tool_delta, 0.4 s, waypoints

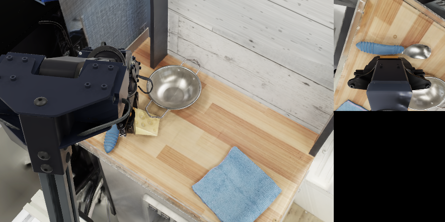R -61 613 371, 6 100 0, 11 0 99, 36. Camera 632, 0 84 54, 100 0 0

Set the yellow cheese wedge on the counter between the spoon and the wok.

R500500492500500500515
